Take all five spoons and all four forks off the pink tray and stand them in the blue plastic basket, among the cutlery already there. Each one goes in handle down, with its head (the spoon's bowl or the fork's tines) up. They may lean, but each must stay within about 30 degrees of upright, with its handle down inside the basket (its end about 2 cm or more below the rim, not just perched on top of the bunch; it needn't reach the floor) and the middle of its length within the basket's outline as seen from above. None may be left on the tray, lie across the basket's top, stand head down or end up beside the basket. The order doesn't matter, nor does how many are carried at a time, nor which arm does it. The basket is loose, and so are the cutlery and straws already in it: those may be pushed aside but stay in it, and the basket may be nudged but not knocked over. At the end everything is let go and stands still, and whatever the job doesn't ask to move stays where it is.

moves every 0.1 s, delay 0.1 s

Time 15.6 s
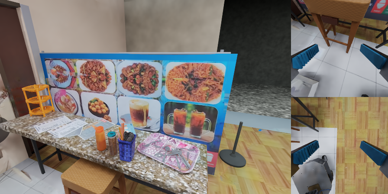C518 R657643317512594533593501464091e682572232 L399721361499566575600503499091e401647237 E500519

B520505515
B521505515
B521505516
B521505515
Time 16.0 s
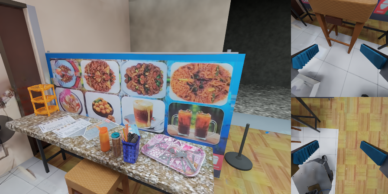C518 R650644320512594533593501463091e675572234 L392721365500566575600503498091e394647240 E500519

B521505516
B520505515
B520505516
B520505516
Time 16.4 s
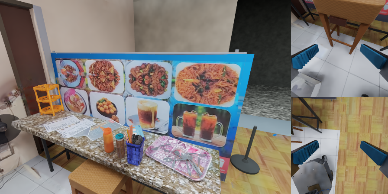C519 R654645321512594533593501464091e680573236 L395722364499566575600503499091e399648239 E500519

B520505516
B521505515
B521505515
B521505515
